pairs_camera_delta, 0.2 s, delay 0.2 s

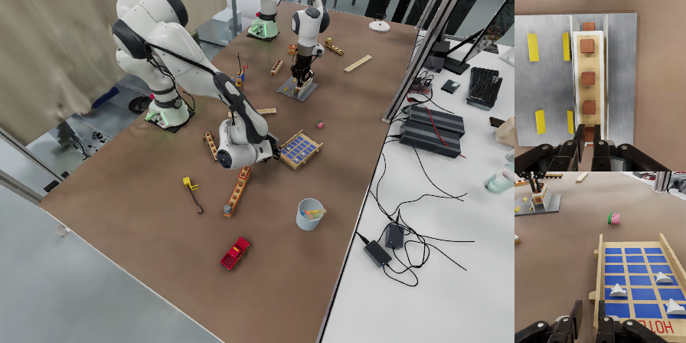R 91 -110 1069, 59 -20 78, 72 57 -40, 23. L 238 -489 1296, -1 59 81, 83 46 -33, 14. Camera 850, -1 -58 -82

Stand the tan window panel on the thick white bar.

R: position x=+7 y=+3 z=+2 rotation rx=-0.8 ry=+1.1 rz=+1.4 grip=-22 | L: position x=+0 y=+10 z=+13 rotation rx=+0.1 ry=-0.1 rz=+0.2 grip=-14
